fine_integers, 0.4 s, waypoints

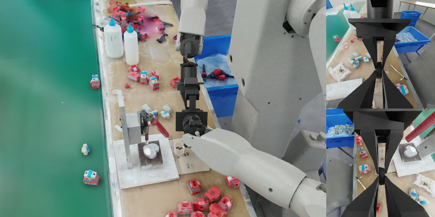R 274 -39 128, 11 67 -73, 99 -17 0, 14. L 278 -10 132, -15 -87 -47, -99 17 0, 15. Camera 523 835 1027, -13 -70 -71, -98 18 0
27370,-3903,12782,-19488,-16443,-7694,1386,27840,-977,13180,14003,-16601,8465,1460

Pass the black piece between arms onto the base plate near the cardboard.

27375,-3903,12786,-19481,-16460,-7703,2800,27883,-756,13268,14004,-16599,8466,745
